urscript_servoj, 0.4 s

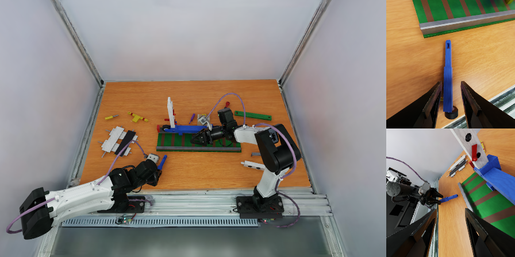R joints 24 101 48 7 -64 5, 273 -14 115, -10 95 -31, 68 -16 -71, 50. L joints -58 41 13 -29 -15 -35, 140 161 40, 49 -32 -81, -35 -92 15, 34. Camera -173 -9 944, 52 0 -85, 0 -100 0
servoj([0.4223, 1.7645, 0.8365, 0.1302, -1.1240, 0.0878]) # right
rq_move(116) # right
servoj([-1.0103, 0.7140, 0.2321, -0.5034, -0.2580, -0.6136]) # left
rq_move(160) # left

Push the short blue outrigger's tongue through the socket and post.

servoj([-1.0086, 0.7314, 0.1665, -0.4258, -0.2651, -0.6164]) # left
rq_move(159) # left
